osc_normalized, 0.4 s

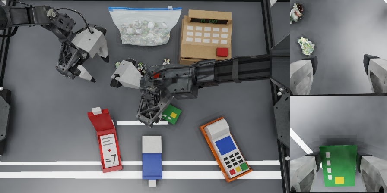R 46 -49 25, -5 -10 -99, 86 -51 1, 45. L 142 119 76, -27 -45 -85, -86 50 1, 61. Camera -158 -16 826, 28 1 -96, 0 -100 -1

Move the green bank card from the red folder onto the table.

[-0.023, 0.018, -0.071, -0.014, -0.002, -0.024, 1.00, -0.005, 0.000, -0.002, 0.003, 0.006, -0.002, -0.90]
